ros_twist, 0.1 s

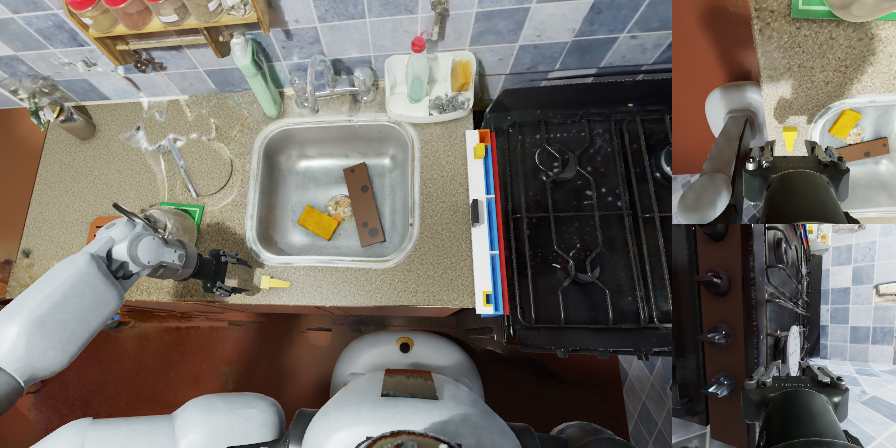R 180 -639 434, 96 0 -29, 29 0 96, 30. L 267 356 474, -3 -35 -94, 100 -7 0, 50. Camera 148 7 1363, 26 16 -95, 3 -99 -16

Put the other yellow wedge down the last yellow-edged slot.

right_twist: {linear: {x: 0.000, y: 0.000, z: 0.000}, angular: {x: 0.00, y: 0.00, z: 0.00}}
right_gripper: {position: 0.029}
left_twist: {linear: {x: 0.000, y: 0.000, z: 0.000}, angular: {x: 0.00, y: 0.00, z: 0.00}}
left_gripper: {position: 0.050}
